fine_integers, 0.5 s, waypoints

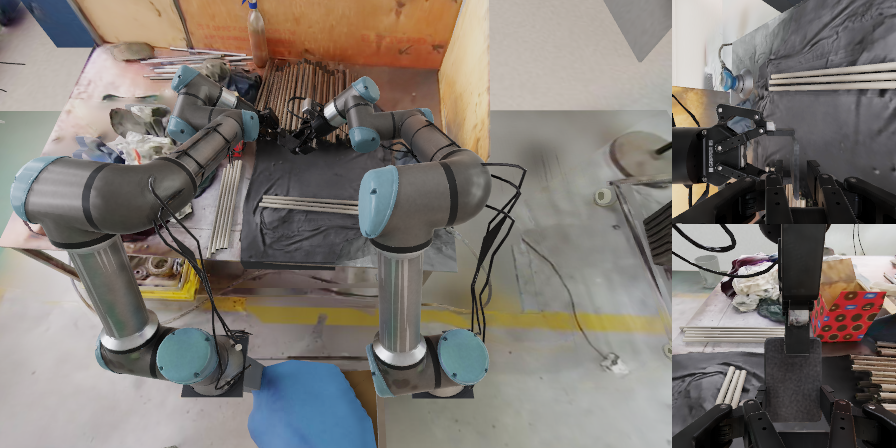R 649 110 163, 0 71 -71, 100 0 0, 57. L 652 156 201, 1 -71 -71, 0 71 -71, 28. Camera -108 -29 1061, 46 1 -89, 0 -100 -1
64925,11044,16279,-17582,-17599,-7270,5722,65159,15590,20057,-49,28964,-11990,2813

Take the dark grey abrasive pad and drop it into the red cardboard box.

64928,11094,16333,-17552,-17601,-7292,3550,65157,15341,19765,-75,28973,-12024,31
